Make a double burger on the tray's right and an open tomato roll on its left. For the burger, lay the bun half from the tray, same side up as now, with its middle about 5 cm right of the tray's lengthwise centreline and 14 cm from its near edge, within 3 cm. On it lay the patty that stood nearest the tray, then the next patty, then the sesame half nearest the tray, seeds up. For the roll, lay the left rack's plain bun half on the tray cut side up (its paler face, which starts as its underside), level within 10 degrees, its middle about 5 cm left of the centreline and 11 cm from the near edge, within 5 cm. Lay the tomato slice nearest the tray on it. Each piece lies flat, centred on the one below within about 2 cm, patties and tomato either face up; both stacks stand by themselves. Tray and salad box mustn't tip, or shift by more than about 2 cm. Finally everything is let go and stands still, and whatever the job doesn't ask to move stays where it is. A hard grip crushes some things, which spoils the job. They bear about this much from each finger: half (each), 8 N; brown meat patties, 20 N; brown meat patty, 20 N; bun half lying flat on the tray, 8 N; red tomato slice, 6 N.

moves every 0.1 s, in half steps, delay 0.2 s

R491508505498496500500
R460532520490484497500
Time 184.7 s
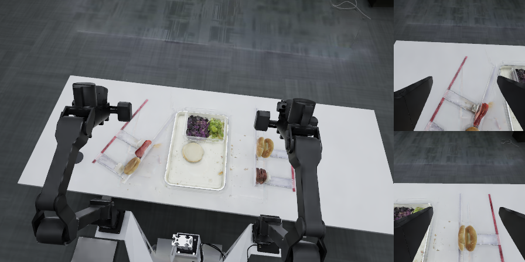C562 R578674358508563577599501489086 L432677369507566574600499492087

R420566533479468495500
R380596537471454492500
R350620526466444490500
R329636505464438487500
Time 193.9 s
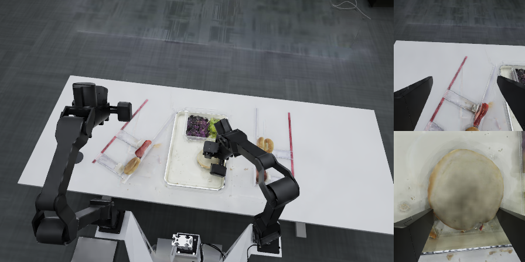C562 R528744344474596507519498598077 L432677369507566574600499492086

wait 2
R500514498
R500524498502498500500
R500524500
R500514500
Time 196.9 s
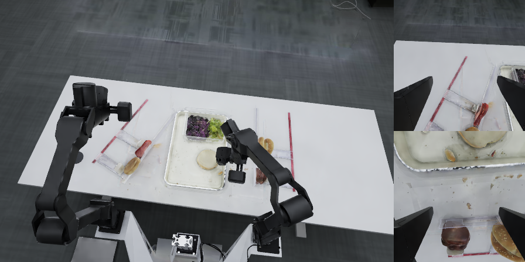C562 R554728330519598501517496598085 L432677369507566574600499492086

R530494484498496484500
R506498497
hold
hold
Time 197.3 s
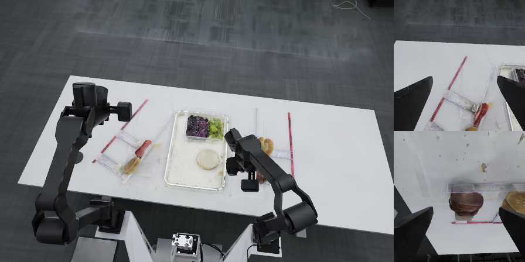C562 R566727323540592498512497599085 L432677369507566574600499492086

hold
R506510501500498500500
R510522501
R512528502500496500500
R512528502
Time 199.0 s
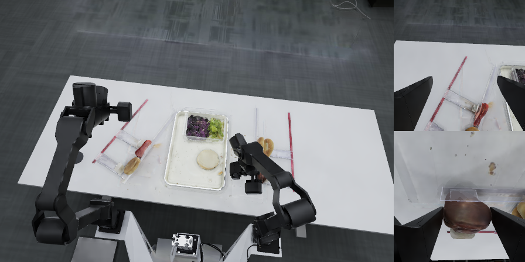C562 R571737324541591499508498600058 L432677369507566574600499492086

R500454498
R501408496
R490384501515506506500
R478388505530514510500
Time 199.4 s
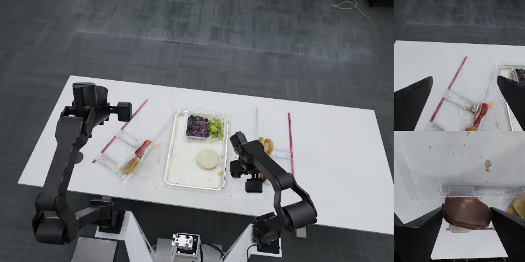C562 R571732324541591499508497600058 L432677369507566574600499492086

R456396518538516515500
R438404522536514515500
R458444516521506509500
R486482504506502503500
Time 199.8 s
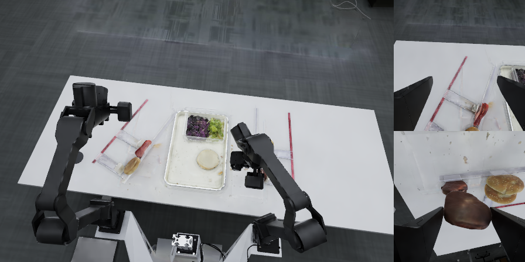C562 R565710326535593514516480597058 L432677369507566574600499492086

hold
hold
hold
R498502502502500500500
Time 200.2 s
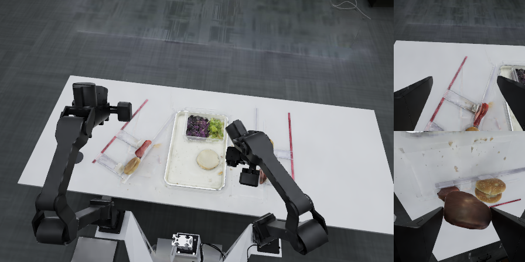C562 R562705327533593519519474595058 L432677369507566574600499492086

R493510505505504503500
R487516512507506509500
R480522519512510513500
R473526524516512516500
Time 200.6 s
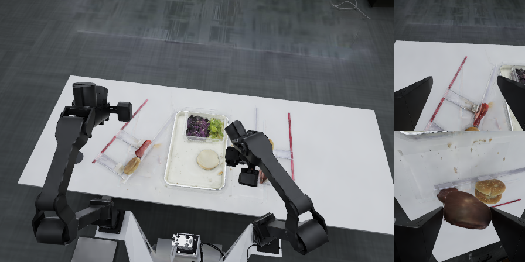C562 R561706328532593520520473594058 L432677369507566574600499492086

R467532527519514520500
R462536529521516523500
R458538530522518527500
R454540531522518531500
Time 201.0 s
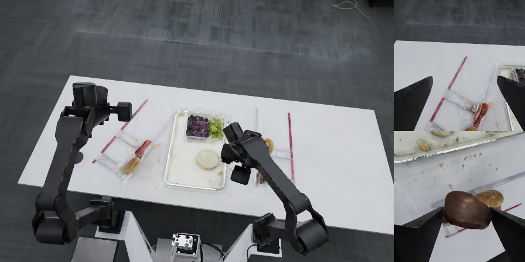C562 R555712333523593528532465588058 L432677369507566574600499492086

R452538531523518533500
R450536531521518536500
R449534527521518537500
R449530525522518539500
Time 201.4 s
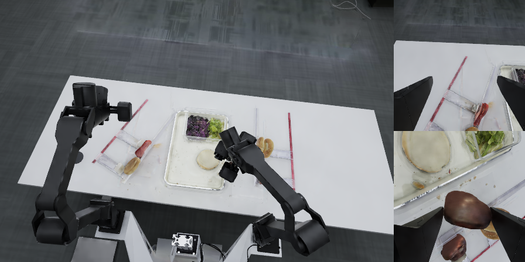C562 R546720339508591541550461577058 L432677369507566574600499492086

R450526519518516542500
R452520515516514542500
R455516510516514540500
R456512506515512538500
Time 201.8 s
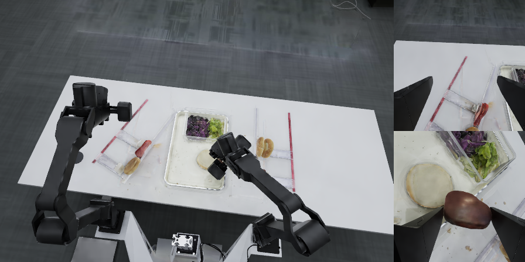C562 R536726343489584553569468565058 L432677369507566574600499492086

R462508503513510539500
R466504501511508537500
R469500498509506533500
R473498496506504529500
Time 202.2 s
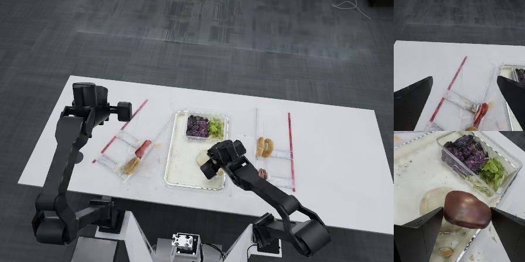C562 R528729344473573563581482556058 L432677369507566574600499492086

R479498495505502525500
R485496494505502520500
R487496496502502516500
R492498497501502510500
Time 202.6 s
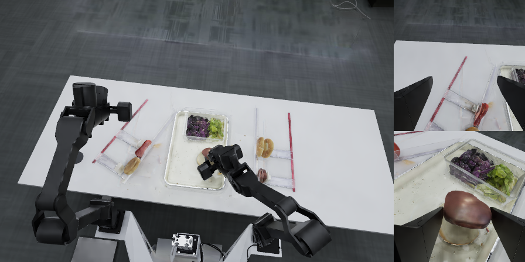C562 R523729344462564567585496553058 L432677369507566574600499492086

hold
hold
hold
hold
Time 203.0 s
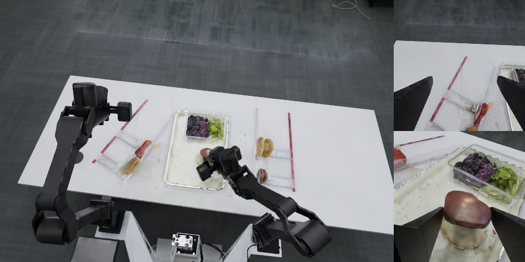C562 R522729343459561568585500552058 L432677369507566574600499492086

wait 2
R502512502
R502522502
R502532500
R500530500
R500530500
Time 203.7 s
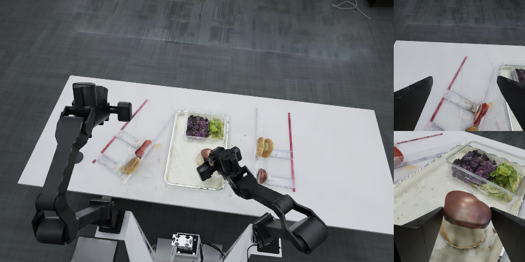C562 R522732343459561568586500551058 L432677369507566574600499492086

R500530500
R502530500
R502528500
R500522498
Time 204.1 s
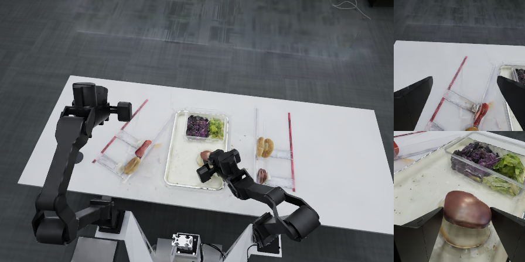C562 R522738343459561568586500551058 L432677369507566574600499492086

R500512500
R500506500500500498511
R500504500500498498511
R500502500500500500507
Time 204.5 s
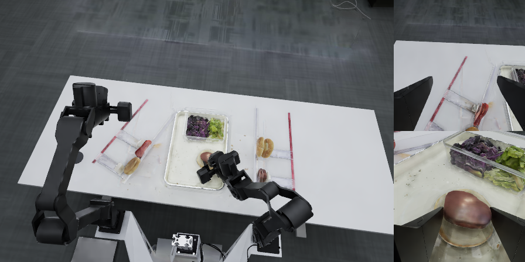C562 R523741343459561568586500551060 L432677369507566574600499492086

hold
hold
hold
R508460485500500500515
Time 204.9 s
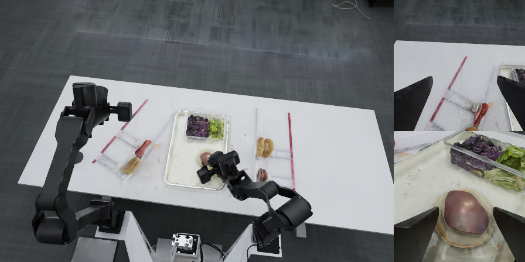C562 R522742343459561568586500552071 L432677369507566574600499492086

R516418472500500500515
R526396472488496487508
R530392482478492475500
R548396481480484468500
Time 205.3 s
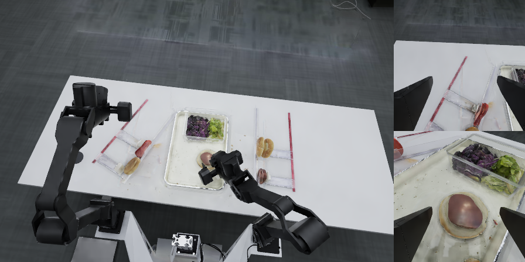C562 R525731340460562567585499552087 L432677369507566574600499492086

R565406475486480468500
R544448484491486481500
R513482494497494494500
hold
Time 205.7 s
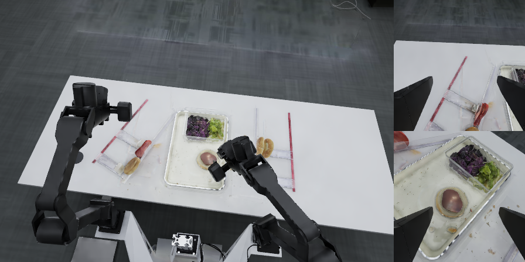C562 R534712336467577555579490561086 L432677369507566574600499492086

hold
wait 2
R504504499499500494500
R518520500493496481500
R540536499487492463500
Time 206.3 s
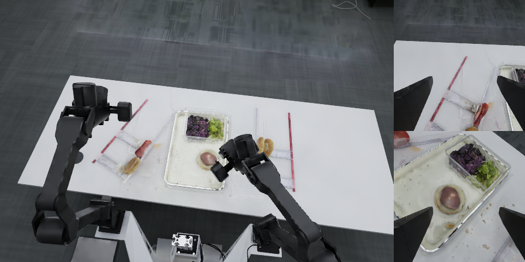C562 R535711336468578554578489562086 L432677369507566574600499492086

R561550492479486448500
R575554484469478438500
R586552476461470433500
R589542470455464434500
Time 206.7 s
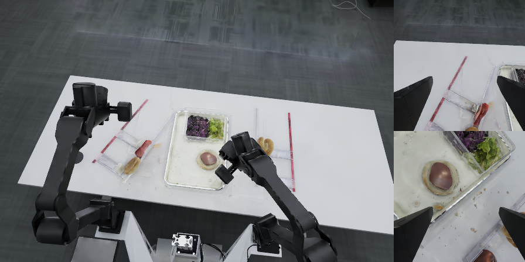C562 R544719334487590542568477570086 L432677369507566574600499492086

R588532464449462438500
R578518467448462446500
R567508471452464456500
R551502477461472469500
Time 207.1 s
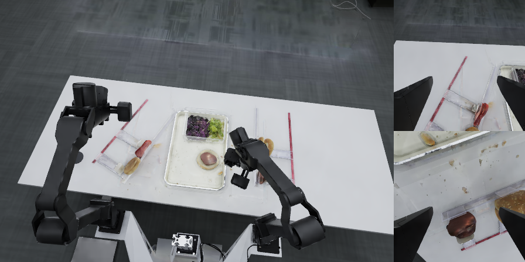C562 R561727328522597512538480591086 L432677369507566574600499492086

R531500488476482483500
R511500494491492493500
hold
hold
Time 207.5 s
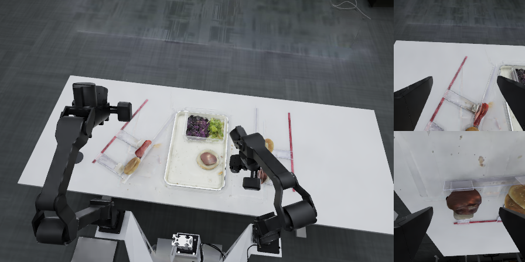C562 R570728324539592495519498598086 L432677369507566574600499492086

hold
hold
R506510501
R510520501
R514526500500498498500
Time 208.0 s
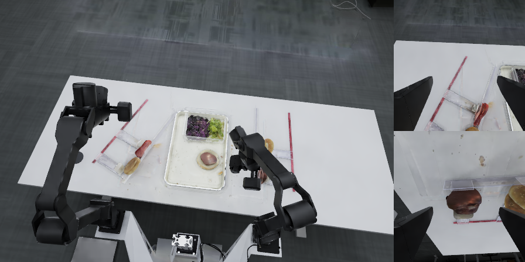C562 R570728324540592495519497598086 L432677369507566574600499492086

R514528498
R514528498
R512528498
R512528498500496500500
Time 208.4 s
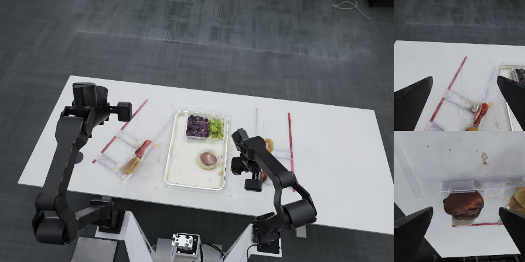C562 R573733324540591495518497598086 L432677369507566574600499492086

R514528498
R510516499
R504508499
R502508500
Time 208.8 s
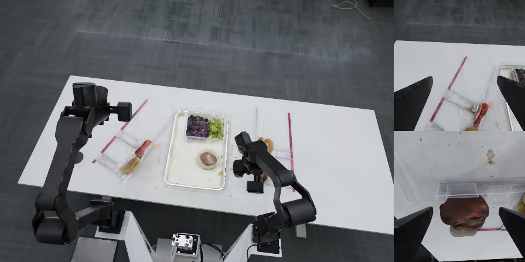C562 R575738324540592496516497599086 L432677369507566574600499492086

R502506500500500500471
R500502500500500500471
R500500500500500500485
hold
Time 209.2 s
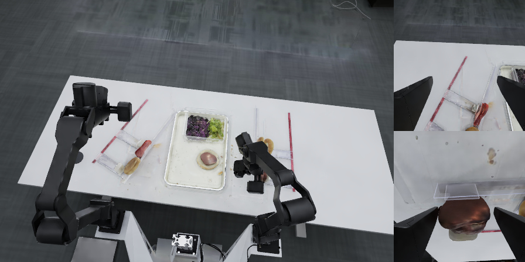C562 R575739324540592496517497599065 L432677369507566574600499492086

hold
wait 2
R500454498
R501408496
R490384499515506504500
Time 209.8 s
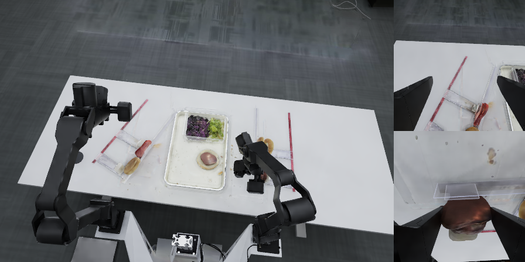C562 R575738324540592497517496599059 L432677369507566574600499492086

R478388505529512506500
R454396516538512511500
R436404521538510513500
R457444514523506509500
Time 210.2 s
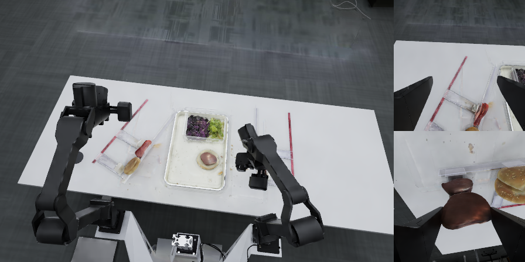C562 R572717325538592506521485597059 L432677369507566574600499492086

R486482504508502503500
hold
hold
hold
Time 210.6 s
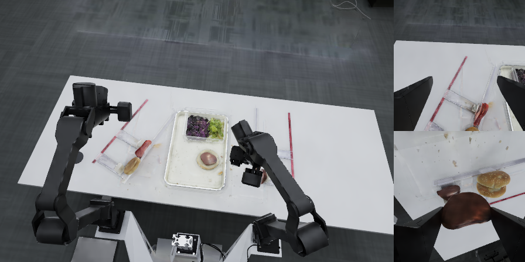C562 R566707327534592517526473593059 L432677369507566574600499492086

R498504502500502502500
R493508507505504503500
R484516514509506507500
R476522519514508512500
R471528526516510516500
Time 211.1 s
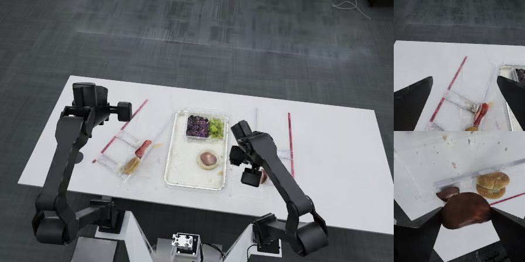C562 R565708328533593519527472592059 L432677369507566574600499492086

R466532531519512520500
R460536534523514523500
R454538534524514527500
R450538535526516531500
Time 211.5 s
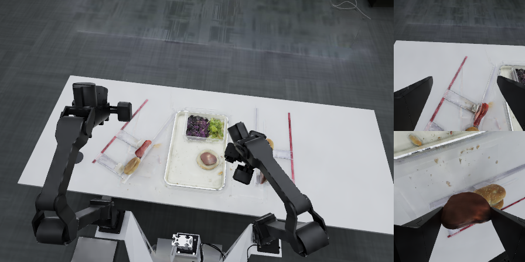C562 R559714333524593528538464586059 L432677369507566574600499492086

R448536533525516533500
R446534532525516535500
R443530528525516539500
R443526524524514541500
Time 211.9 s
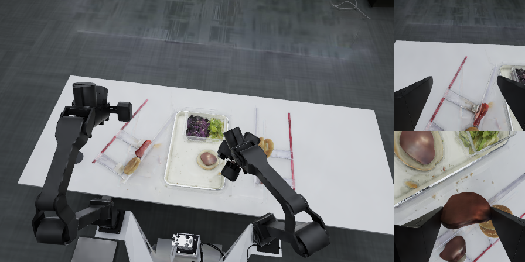C562 R549722340508590543555460574059 L432677369507566574600499492086

R444520520522512541500
R448516515520512542500
R451514509518510542500
R452506504516508542500
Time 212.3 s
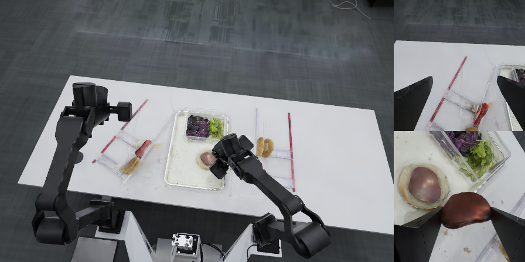C562 R538727344489582557572467561059 L432677369507566574600499492086

R456502500513506539500
R461500497511504537500
R467496494511504535500
R473496492508504529500
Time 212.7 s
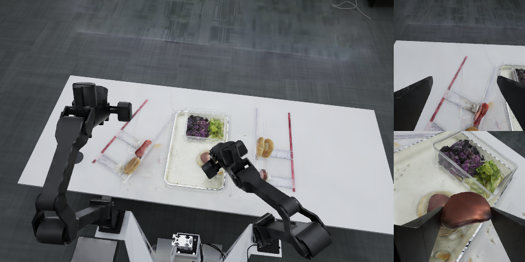C562 R529729345472569566582482554059 L432677369507566574600499492086

R475494491507502525500
R483494492505500522500
R489496493504500516500
R491498495501498510500
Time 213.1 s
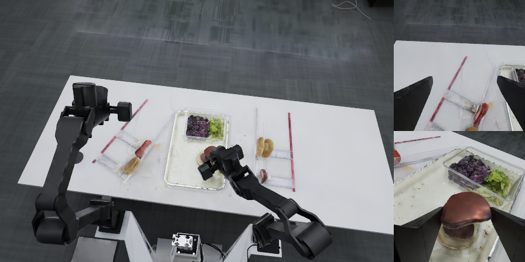C562 R524728344461559571586495551059 L432677369507566574600499492086

R495500497
hold
hold
hold
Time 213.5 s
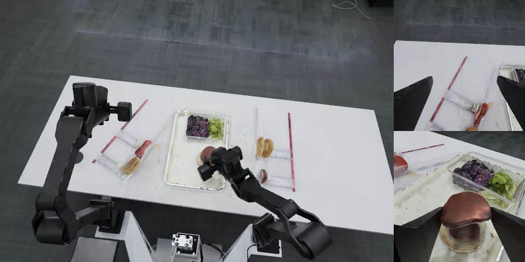C562 R522727343457555571585500552059 L432677369507566574600499492086

hold
R500512500
R500524500
R500530500
R498530502
R500530500
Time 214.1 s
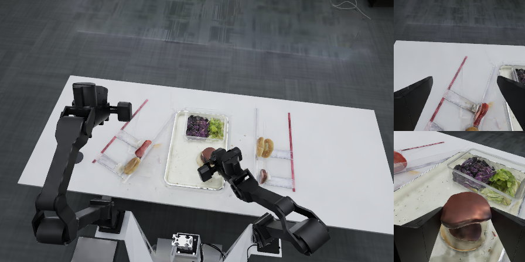C562 R522730343457555571585500552059 L432677369507566574600499492086

R500530500500500498500
R500530500
R498530502
R500520500
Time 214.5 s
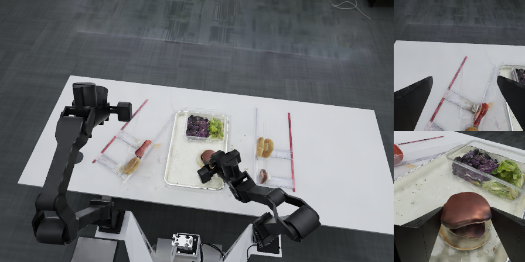C562 R522736343457556571585500552059 L432677369507566574600499492086

R500512500
R500510500
R500506500500500500512
R500502502502502500512
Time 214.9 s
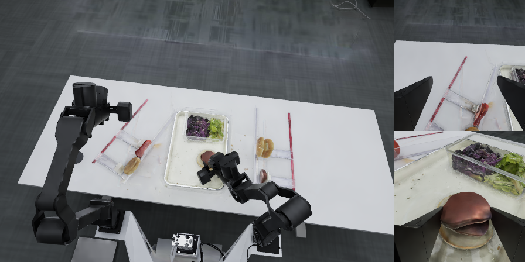C562 R522740343457556571585500552059 L432677369507566574600499492086

R498500500500500500506
hold
hold
hold
